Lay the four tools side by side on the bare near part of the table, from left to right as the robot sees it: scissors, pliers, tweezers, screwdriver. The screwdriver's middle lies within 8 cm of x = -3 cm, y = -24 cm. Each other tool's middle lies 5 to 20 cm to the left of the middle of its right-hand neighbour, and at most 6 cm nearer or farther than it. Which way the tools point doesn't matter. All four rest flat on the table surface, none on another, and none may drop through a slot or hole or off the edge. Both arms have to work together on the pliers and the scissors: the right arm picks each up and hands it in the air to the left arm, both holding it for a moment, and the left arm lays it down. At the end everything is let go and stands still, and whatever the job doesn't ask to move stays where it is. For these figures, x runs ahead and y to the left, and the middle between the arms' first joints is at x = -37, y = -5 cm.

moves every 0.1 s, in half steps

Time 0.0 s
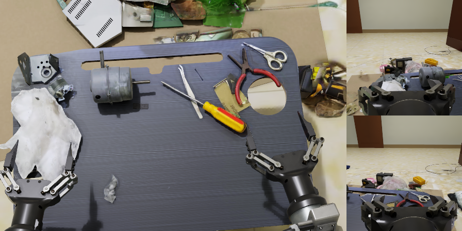C574 R543759322475527593597502525097e572736162 L439759312506529595600496495097e437732149

R494502502494494496460
R488506503491488491460
R478502507485480487461e591506550
R473508508479476483481e610508571
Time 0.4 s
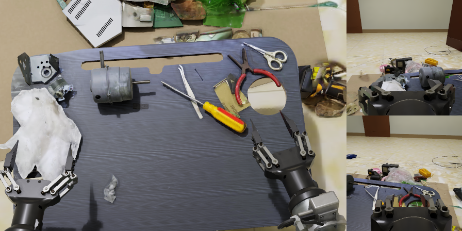C574 R541761323469538587594500534053e582737169 L439759312506529595600496495097e437732149

R467504510479470479492
R465506508479470481500
R469508508479472481500
R474516506479470477500
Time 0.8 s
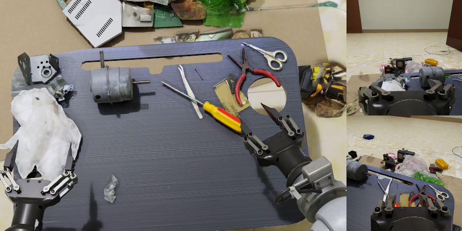C574 R533761325458553573586498551049e611730194 L439759312506529595600496495097e437732149

R482534499476466470500e685332712
R494540498476468468500e614340690
R496542496476470472500
R496544496476472474500
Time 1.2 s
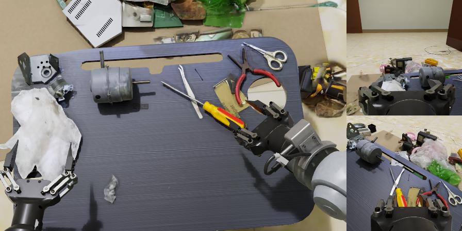C574 R528765326454570554572494569049e634702231 L439759312506529595600496495097e437732149

R494546496473474476500e505376641
R493548492473474476500e487374635
R501542492477480481500e485400603
R504538494479482481500e476406595
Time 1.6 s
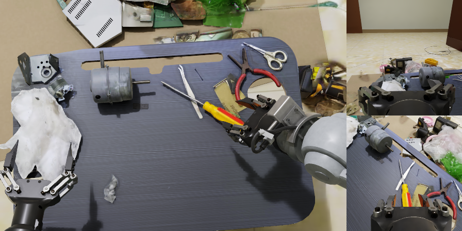C574 R525769326455581538562497579049e633685251 L439759312506529595600496495097e437732149

R504534496483484483500
R498532494485484487500
R496526494487486489500
R496518502489488489500
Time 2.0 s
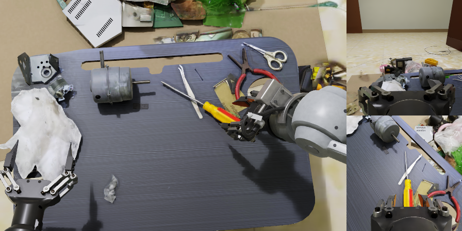C574 R524774326459587526553500585049e627673264 L439759312506529595600496495097e437732149

R494518500489488489500
R496516500493490492500
R500510498496496496500
R502506498e491484509
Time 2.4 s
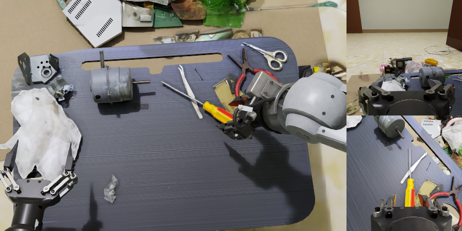C574 R523775325461590520549502587049e623668270 L439759312506529595600496495097e437732149

Re494486506
R502502502
R502502500
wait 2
R506516506
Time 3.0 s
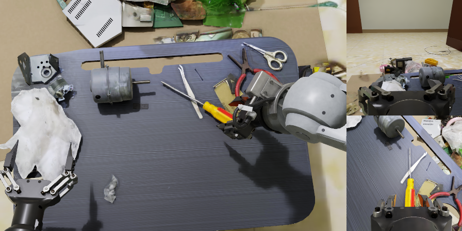C574 R524776326461590520549502587049e622666271 L439759312506529595600496495097e437732149

R507528512
R501544512
R493548512e466490536
R492538507e466478536
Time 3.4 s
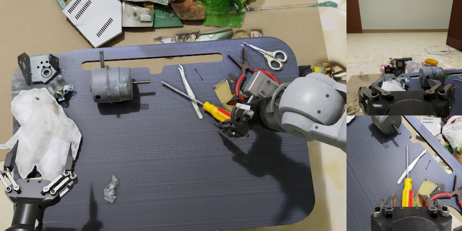C574 R523783328460590520549502587049e619667275 L439759312506529595600496495097e437732149

R500526506
R500514502498500498460
R500506502500500500460
R500502500500500500463
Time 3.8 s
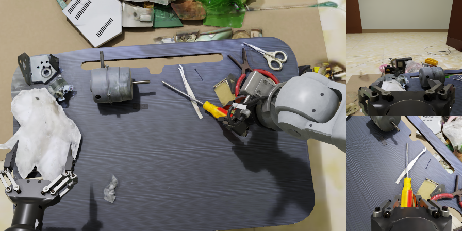C574 R523785329461590520549502587025e616665277 L439759312506529595600496495097e437732149

R500502498500500500476e496494504
R502502498500500500476
R502502498500500500476
R502484496
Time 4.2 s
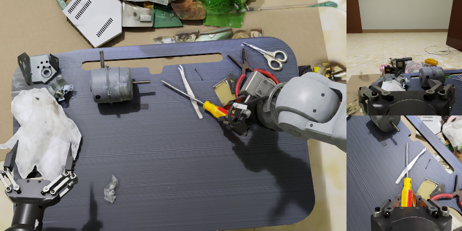C574 R523785329461590520549502587025e616664277 L439759312506529595600496495097e437732149

R504464494
R509446487e513452483
R516440475e518444475
R513468479
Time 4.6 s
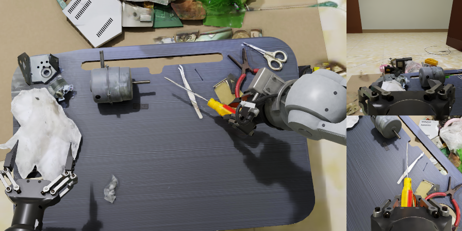C574 R525775327461590521549501587025e619657274 L439759312506529595600496495097e437732149

R507494486
R500502494
hold
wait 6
R515500481500506500490
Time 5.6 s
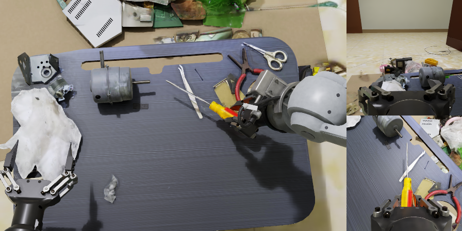C574 R526775325461590520550502587025e620656272 L439759312506529595600496495097e437732149

R532502462500514500490
R544504445498518500490e535490454
R546502441498520500490e535486450
R548502439500520500490
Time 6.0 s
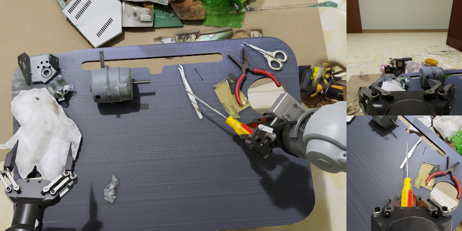C574 R534775316464590525560501580025e626655264 L439759312506529595600496495097e437732149

R533506452498514500490
R533504454498514500490
R541502453502518500490e530498444
R548504439500522502490e537504428
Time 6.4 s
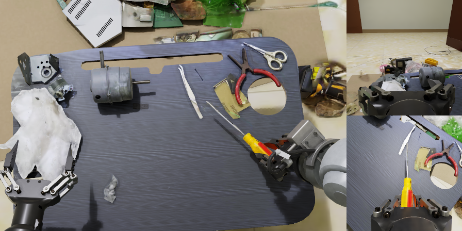C574 R542775307468590530569501572025e633656253 L439759312506529595600496495097e437732149

R531506454498514500490
R529518458498516500490
R537526456500522500490
R533528452498520502490
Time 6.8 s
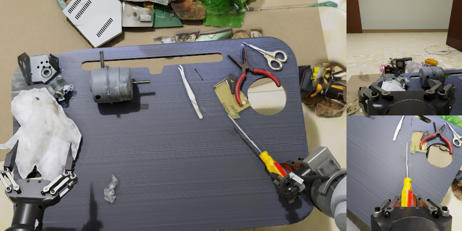C574 R548779298472590533578502563025e637659244 L439759312506529595600496495097e437732149

R522532465498514502490
R517538479500512500490e497502512
R513532487500508498490e492496524
R508522493
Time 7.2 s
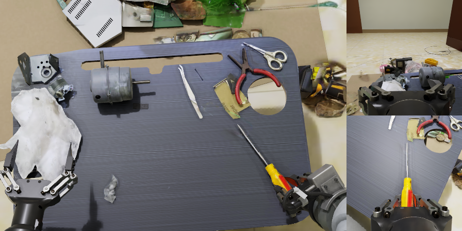C574 R551784294473590534582502557025e638661243 L439759312506529595600496495097e437732149

R504512500500500500521
R504506502500500500521
R502504502500500500519
R502502502500500500506
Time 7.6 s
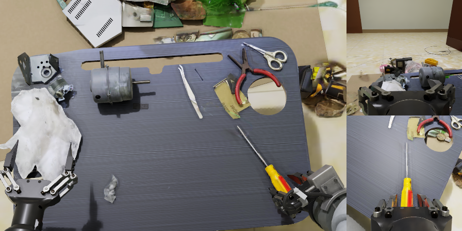C574 R551785294473590534582503558045e638661243 L439759312506529595600496495097e437732149

R504486498
R508468495
R483462513498506500480
R462464534498508500480e469464576
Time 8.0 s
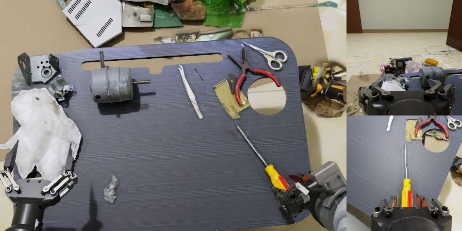C574 R550780295474591533584504554034e638660242 L439759312506529595600496495097e437732149

R461470540502500496486
R463482542500502496500
R457488549498506498500
R448482563500504496500
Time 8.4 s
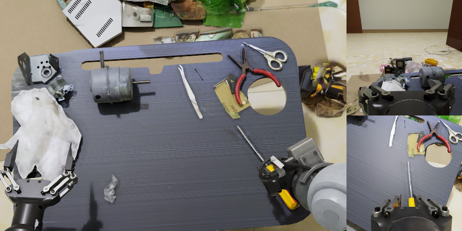C574 R541776303477592532586504551026e629654259 L439759312506529595600496495097e437732149

R463488546
R461490546500502498500
R457494547498508498500
R446488565500506498500
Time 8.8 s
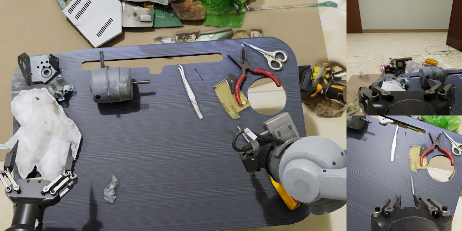C574 R533774311479593531588504547026e620651271 L439759312506529595600496495097e437732149

R461492544e463504542
R465500546500504496500e461510540
R457508547498508496500
R444506563500506498500
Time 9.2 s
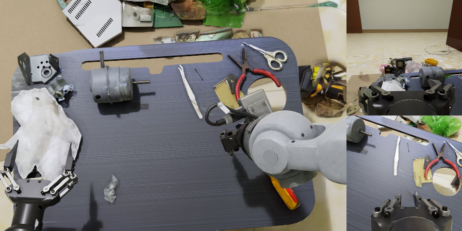C574 R525775320482594530590503544026e610652281 L439759312506529595600496495097e437732149

R461504546
R463506544500504498500
R461510542498506498500
R459508545498504498500
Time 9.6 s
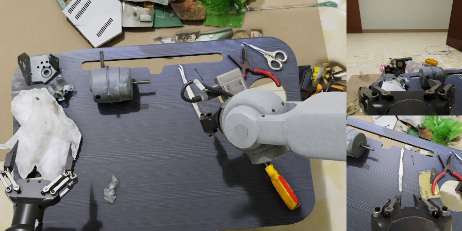C574 R517776328484594530591503541026e601653288 L439759312506529595600496495097e437732149

R468506538498504498500
R474504532e473516518
R480504525500502498500e479516513
R485504519
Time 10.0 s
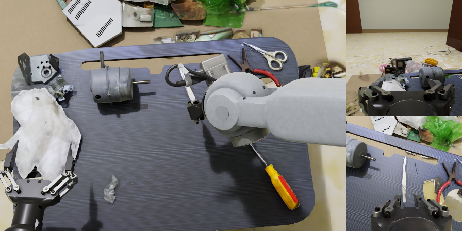C574 R512777333485595529592502539026e596656291 L439759312506529595600496495097e437732149

R485502517500502500500
R489504513
R489504513500502498500
R489504513
